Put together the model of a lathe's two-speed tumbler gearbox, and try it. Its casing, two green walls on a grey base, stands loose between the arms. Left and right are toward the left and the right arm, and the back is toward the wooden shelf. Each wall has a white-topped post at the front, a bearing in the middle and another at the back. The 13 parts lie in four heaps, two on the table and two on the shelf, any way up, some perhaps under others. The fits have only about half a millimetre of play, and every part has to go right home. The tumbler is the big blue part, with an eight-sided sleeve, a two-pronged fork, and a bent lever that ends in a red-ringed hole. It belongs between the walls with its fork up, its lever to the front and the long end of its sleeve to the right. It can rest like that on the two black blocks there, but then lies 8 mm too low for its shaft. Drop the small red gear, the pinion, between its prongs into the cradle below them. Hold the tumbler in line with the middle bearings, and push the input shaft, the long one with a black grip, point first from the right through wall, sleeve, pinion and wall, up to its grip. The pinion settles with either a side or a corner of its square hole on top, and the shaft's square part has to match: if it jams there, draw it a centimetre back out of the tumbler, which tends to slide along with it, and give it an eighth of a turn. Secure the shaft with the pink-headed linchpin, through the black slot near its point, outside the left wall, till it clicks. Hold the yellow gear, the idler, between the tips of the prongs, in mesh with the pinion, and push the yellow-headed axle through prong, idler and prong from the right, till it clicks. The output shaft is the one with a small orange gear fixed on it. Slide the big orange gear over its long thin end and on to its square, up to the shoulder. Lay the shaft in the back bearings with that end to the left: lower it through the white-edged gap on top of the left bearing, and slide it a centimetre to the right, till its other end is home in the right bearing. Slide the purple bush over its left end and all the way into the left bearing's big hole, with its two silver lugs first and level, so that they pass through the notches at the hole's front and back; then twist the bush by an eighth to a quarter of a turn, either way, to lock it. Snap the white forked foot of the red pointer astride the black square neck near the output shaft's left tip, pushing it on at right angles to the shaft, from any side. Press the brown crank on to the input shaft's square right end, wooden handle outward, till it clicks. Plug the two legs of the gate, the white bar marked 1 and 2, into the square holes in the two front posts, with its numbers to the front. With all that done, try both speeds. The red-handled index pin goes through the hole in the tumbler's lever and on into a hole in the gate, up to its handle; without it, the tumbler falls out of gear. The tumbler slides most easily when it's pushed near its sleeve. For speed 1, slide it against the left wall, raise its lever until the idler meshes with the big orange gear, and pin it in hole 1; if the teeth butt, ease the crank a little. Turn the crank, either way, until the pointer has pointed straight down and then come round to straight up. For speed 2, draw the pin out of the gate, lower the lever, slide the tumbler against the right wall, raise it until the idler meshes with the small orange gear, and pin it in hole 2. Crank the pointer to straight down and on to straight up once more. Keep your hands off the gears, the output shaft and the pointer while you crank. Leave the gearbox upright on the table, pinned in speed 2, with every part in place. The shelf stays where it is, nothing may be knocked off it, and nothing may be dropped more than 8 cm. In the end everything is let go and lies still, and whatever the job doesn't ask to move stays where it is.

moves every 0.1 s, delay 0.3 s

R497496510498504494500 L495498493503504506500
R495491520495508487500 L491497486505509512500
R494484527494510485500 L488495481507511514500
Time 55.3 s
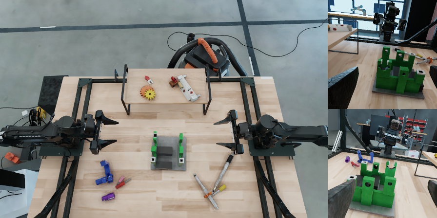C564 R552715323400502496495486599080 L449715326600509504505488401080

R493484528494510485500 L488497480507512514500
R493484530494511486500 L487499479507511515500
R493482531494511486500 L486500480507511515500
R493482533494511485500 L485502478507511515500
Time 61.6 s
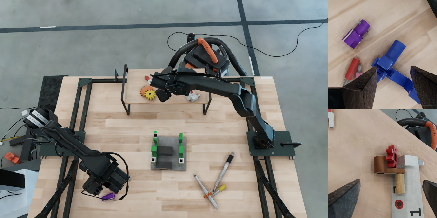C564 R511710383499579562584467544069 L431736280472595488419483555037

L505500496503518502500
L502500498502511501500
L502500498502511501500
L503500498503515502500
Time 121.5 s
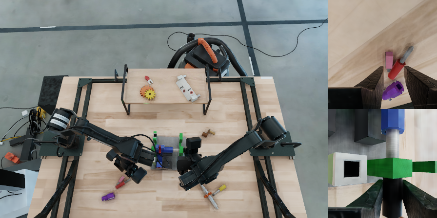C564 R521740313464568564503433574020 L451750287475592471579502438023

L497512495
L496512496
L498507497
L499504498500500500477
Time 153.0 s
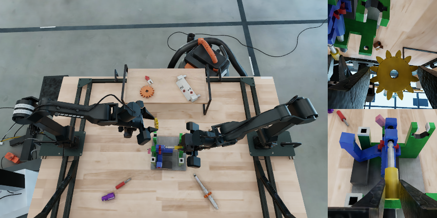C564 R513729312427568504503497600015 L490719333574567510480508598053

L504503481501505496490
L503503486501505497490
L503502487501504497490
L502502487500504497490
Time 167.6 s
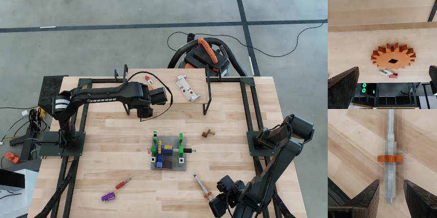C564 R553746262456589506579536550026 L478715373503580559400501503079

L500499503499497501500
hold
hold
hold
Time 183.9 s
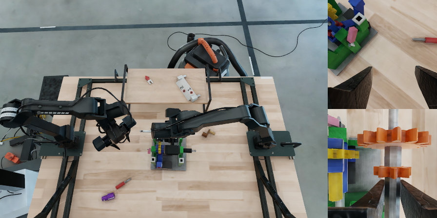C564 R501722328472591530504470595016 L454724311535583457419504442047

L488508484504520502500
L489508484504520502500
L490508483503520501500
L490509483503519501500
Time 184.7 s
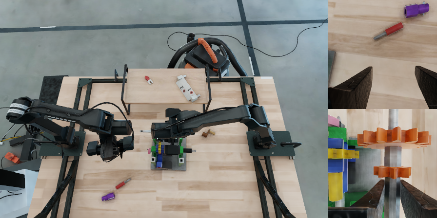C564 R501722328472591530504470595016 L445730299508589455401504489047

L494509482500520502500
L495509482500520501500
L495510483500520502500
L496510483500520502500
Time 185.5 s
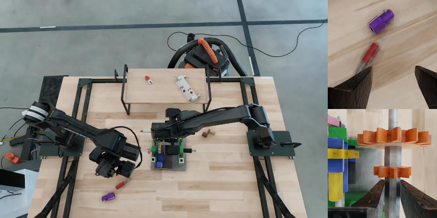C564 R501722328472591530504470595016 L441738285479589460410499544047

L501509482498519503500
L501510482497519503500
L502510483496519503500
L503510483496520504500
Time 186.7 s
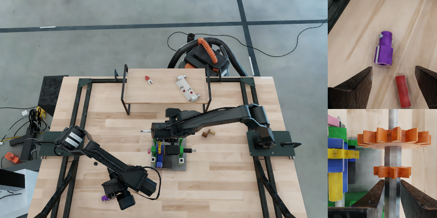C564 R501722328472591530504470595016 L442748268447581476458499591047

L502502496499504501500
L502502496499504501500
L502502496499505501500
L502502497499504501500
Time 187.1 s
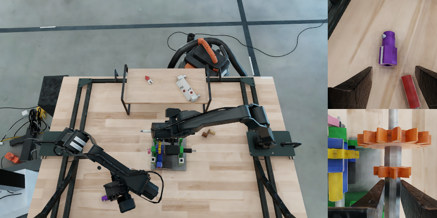C564 R501722328472591530504470595016 L443750266444580479465500594047

hold
hold
hold
hold
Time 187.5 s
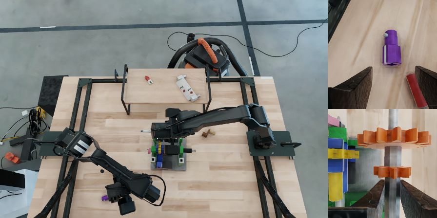C564 R501722328472591530504470595016 L443750265441579481470501595047

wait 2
R500502499494499501490 L491512497
R499505498486499501490 L482524495500501499500
R499504498489499501490 L485518497
R500504498489499501490 L491511497
R500505497486499501490 L493510498
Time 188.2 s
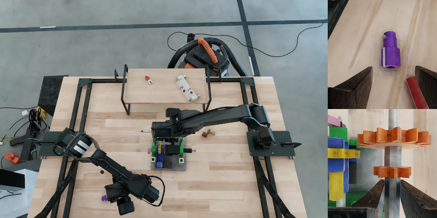C564 R501723328472593525504475597016 L441753265441578481471501596047

R499513498487500501490 L493510498
R499519499493500501490 L495507498
R499513499 L497503499500500501467
R500504500 L498502500500500501467
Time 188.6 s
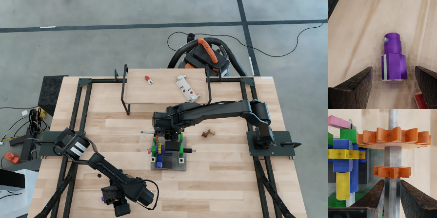C564 R501725328470595508504493600016 L437759263442579481472502596047

L499501500500500500479
L500500500500500500489
L500500500500500500489
L500500500500500500489
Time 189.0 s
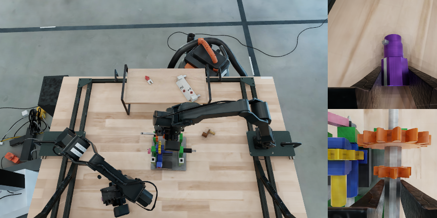C564 R501729328469595504504497600016 L436760263441579481471501596027

L500493500
L500487500
L500487500
L500489500
L500491500
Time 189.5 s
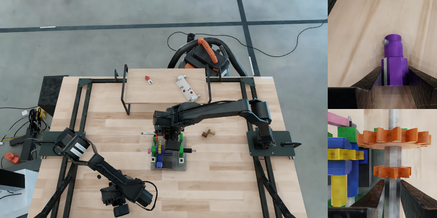C564 R501729328469595504504497600016 L436758263441579482471501596027

L500492500
L500493500
L500493500
L501494500
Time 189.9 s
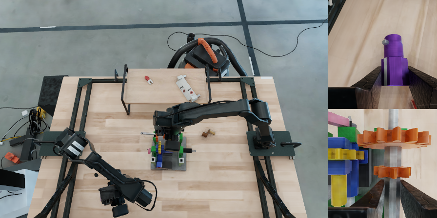C564 R501729328469595504504497600016 L436755263441579482472501596027

L500494500
L501494499
L501497499
hold
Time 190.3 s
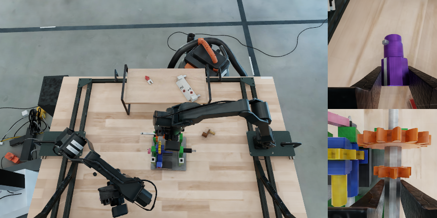C564 R501729327469595504504497600016 L436753263441579482472501596027

hold
hold
hold
hold
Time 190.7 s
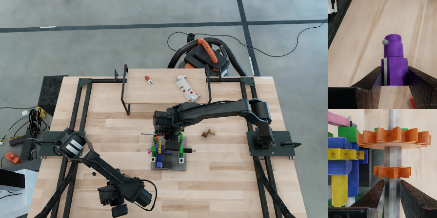C564 R501729327469595504504497600016 L436752263441579482471501596027

hold
R500503500
R500505500
R500505500
R500503500
R500504500
R500504500
R500505500
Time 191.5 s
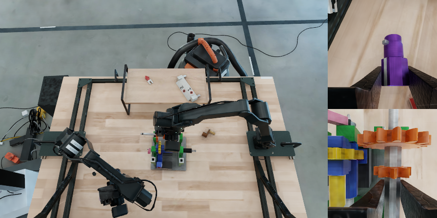C564 R501731327469595504504497600016 L436752263441579482471501596027

R500504500
R500504500
R499504500
R500505500
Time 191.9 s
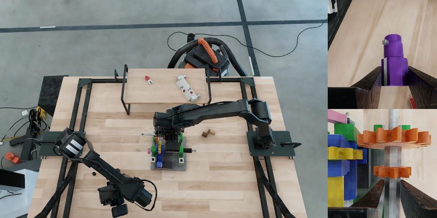C564 R501733327469595504504497600016 L436752263441579482471501596027

R500504500
R500504500
R500505500
R500506500
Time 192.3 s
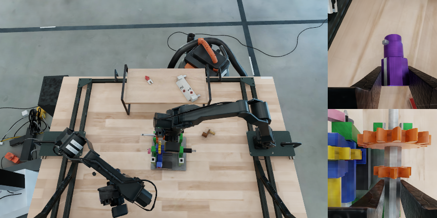C564 R501734327469595504504497600016 L436752263441579482471501596027

R500504500
R499503500
R500505500
R500507500
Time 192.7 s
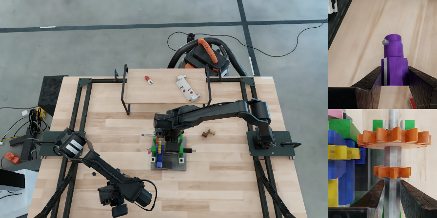C564 R501735327469595504504497600016 L436752263441579482471501596027

R500504500
hold
hold
hold
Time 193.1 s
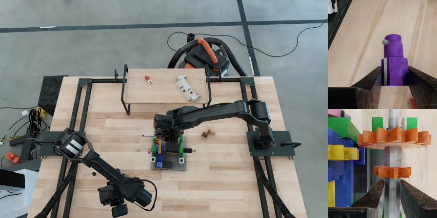C564 R501737327469595504504497600016 L436752263441579482471501596027

hold
R502500500
R504500500
R505500500
R505500500
R504500500
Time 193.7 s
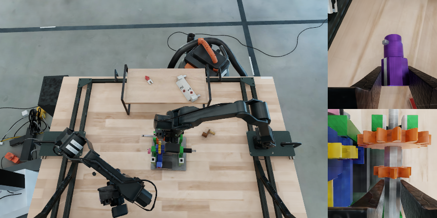C564 R502738327470595504504497600016 L436752263441579482471501596027

R505500500
R505500499
R505500499
R502500500
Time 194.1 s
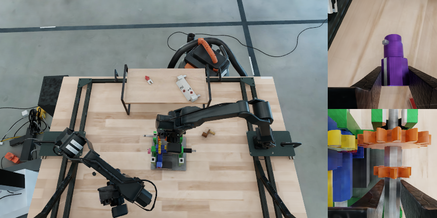C564 R503738327469595504504497600016 L436752263441579482471501596027

hold
hold
hold
hold
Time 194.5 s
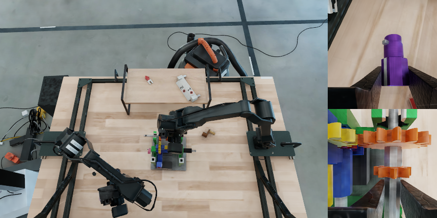C564 R504737327469595504504497600016 L436752263441579482471501596027

R500500500
R500500500
hold
hold
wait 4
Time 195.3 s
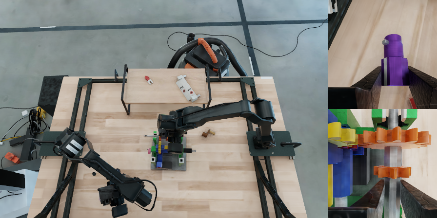C564 R504737327468595504504497600016 L436752263441579482471501596027

L504498509497493496490
L508497519495486493490
L510496526494483492490
L512496526494483491490
L511495528494484491490
L512495529494484490490
L513495531494483490490
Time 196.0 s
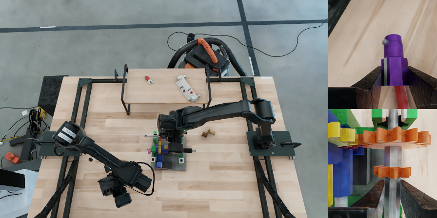C564 R504737327468595504504497600016 L439750270453582467456511589027

L514495532495483490490
L514494532495483490490
L514494533496483490490
L514494534496484489490
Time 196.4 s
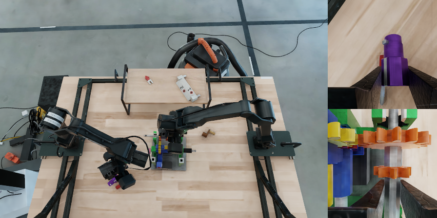C564 R504737327468595504504497600016 L445748283477584450437526573027

L514494534496484489490
L508496520498490493490
L508496521498490493490
L511495527498488491490
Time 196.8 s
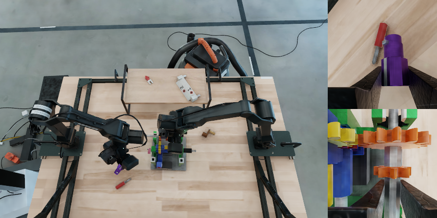C564 R504737327468595504504497600016 L450745295498583444427538558027

L508496522498490494490
L508496520499490493490
L511495526498487490490
L508496521492472506490
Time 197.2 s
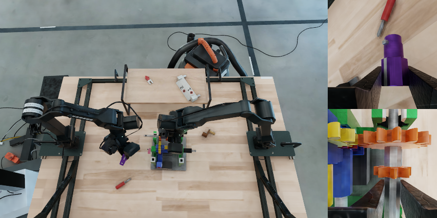C564 R504737327468595504504497600016 L455743306519580443424549543027

L503498507485461524490
L500500499481455533490
L499500499480454533490
L501500500481454531490
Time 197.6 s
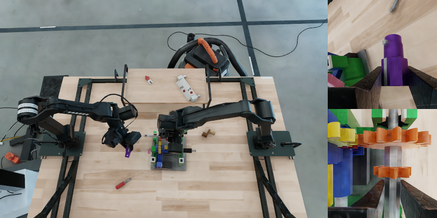C564 R504737327468595504504497600016 L458742312532577444415549519027

L500501500481455532490
L500500500480455532490
L500500500481454532490
L500500500481454533490
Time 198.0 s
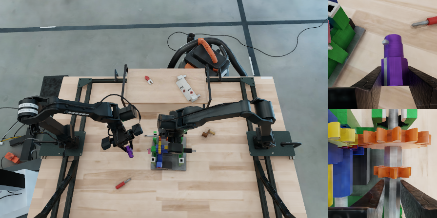C564 R504737327468595504504497600016 L458742312532577445412502453027

L500501500481455532490
L505498511487468515490
L508496521494481499490
L506496516500492493490
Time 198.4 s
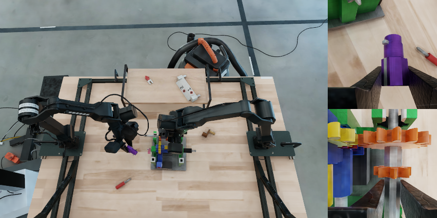C564 R504737327468595504504497600016 L458742312531578446475452416027

L505497513500493494490
L506497513500493494490
L506498516500492495490
L504498509500495496490
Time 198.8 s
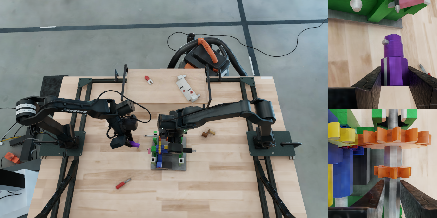C564 R504737327468595504504497600016 L460741318543575450490449415027

L503498508500496497490
L503499507500496497490
L503499507500496497490
L502499506500497497490
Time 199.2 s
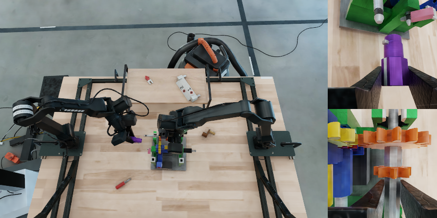C564 R504737327468595504504497600016 L462740323551572454494449414027

L502499505500497498490
L502499505500497498490
L502499504500498497490
L502499505500497498490
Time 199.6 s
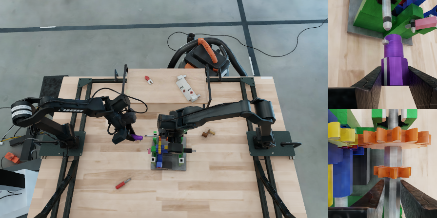C564 R504737327468595504504497600016 L463740325556570456497449414027

L501499503
hold
hold
hold
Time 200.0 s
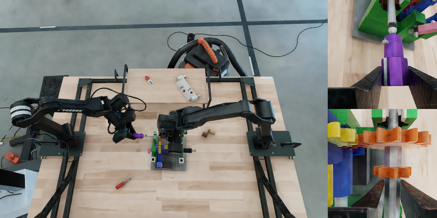C564 R504737327468595504504497600016 L464739327560568459498449414027

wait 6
L503500500501501500490
L506500500501502499490
L508500500
L508500500
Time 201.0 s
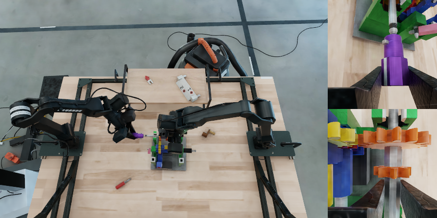C564 R504737327468595504504497600016 L464739327560568459499449414027

L512499500494500501490
L514499499490501501490
L513499499489501500490
L507500499494500500490
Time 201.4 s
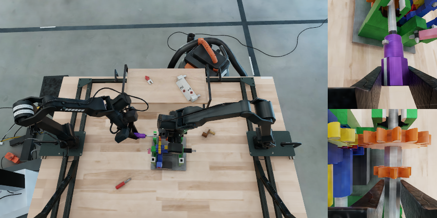C564 R504737327469595504504497600016 L467739327560568458497449414027

L507499500495500500490
L507499499495500500490
L507499500495500500490
L505500500495500500490
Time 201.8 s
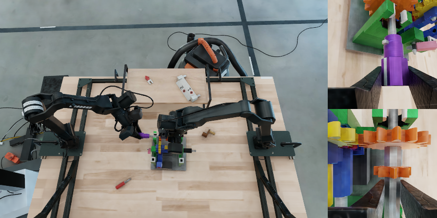C564 R504738327469595504504497600016 L472739326559563450497439421027

L506499500495500500490
L506499499496500500490
L506499499496500500490
L504500499497500500490
